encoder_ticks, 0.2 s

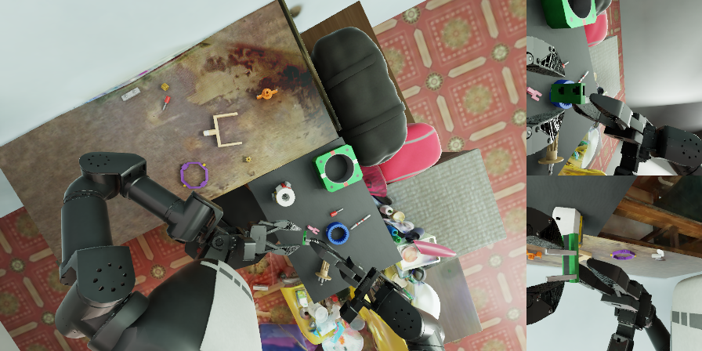R joints 55 -126 -20 -103 46 -39 -52, 311 -127 169, -13 96 -26, -3 26 96, 39. L joints -20 54 -65 -146 50 20 28, 289 -86 157, 54 -80 -28, -80 -59 13, 43. Camera 416 173 819, -8 -7 -99, 66 -75 0
2675,619,1821,873,2576,1608,1454,39,1822,2657,1305,383,2616,2277,2368,43

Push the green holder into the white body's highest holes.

2675,619,1821,873,2576,1608,1454,0,1819,2649,1304,389,2616,2281,2369,44
